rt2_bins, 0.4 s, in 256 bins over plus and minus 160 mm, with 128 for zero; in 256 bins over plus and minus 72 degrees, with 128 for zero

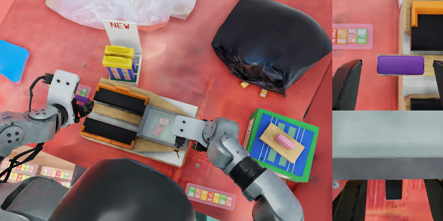R 250 -26 54, -4 22 -97, 98 18 0, 41. L 185 273 138, 56 10 -82, 18 -98 0, 54. Camera 115 -1 788, 22 11 -97, 46 -89 0

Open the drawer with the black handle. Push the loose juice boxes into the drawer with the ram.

0 128 128 125 128 128 128 156 130 128 123 128 128 128 86
